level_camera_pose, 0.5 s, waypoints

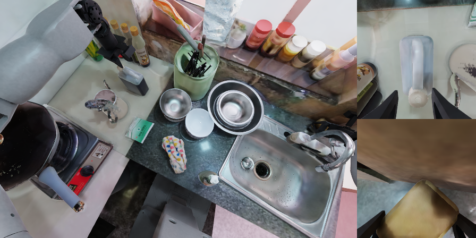R 717 695 171, 9 80 59, 96 8 -27, 75. L -244 517 414, 15 99 -8, -48 1 -88, 39. Camera 741, -1 96 29, 100 1 0
R679674293509580559596508473075 L439629353515599492452501412039

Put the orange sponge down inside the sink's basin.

R680667292509580560596509473070 L439629353514599491452500412040
